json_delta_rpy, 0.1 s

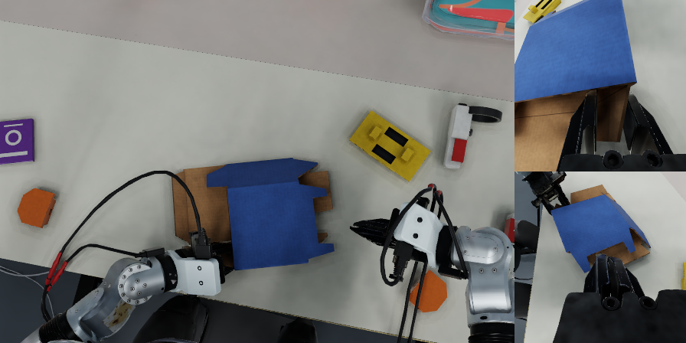R 271 -128 109, 2 86 -51, 100 -4 -2, 1. L 194 32 21, 49 -71 -51, -87 -35 -35, 18. Camera 115 -26 899, 24 7 -97, 28 -96 0

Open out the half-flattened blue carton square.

{"left": {"position": {"x": 0.3, "y": 0.7, "z": 0.5}, "rotation": {"roll": -0.3, "pitch": 0.5, "yaw": 0.0}, "grip": 0.17}}
